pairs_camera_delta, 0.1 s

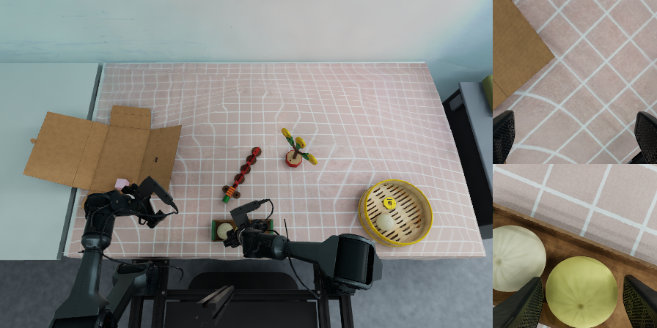R -10 220 964, -12 8 99, 92 -36 14, 59. L -286 128 892, 19 16 97, 71 66 -25, 89. Camera 1016, 0 -35 -94

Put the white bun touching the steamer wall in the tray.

R: position x=+9 y=-12 z=-31 rotation rx=-0.2 ry=+0.1 rz=+0.1 grip=+1 | L: grip=+1
